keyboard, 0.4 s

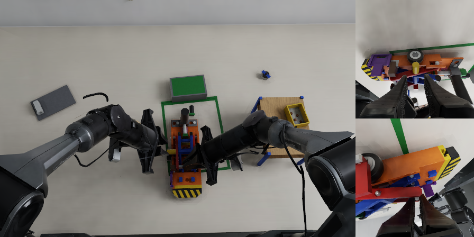R 29 782 213, -72 66 -20, 3 -27 -96, 8. L -40 763 253, 49 87 2, -3 -1 100, 27. Camera 850, 0 91 41, 100 0 0

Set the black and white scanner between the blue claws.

R> d11 r11 w3 z12
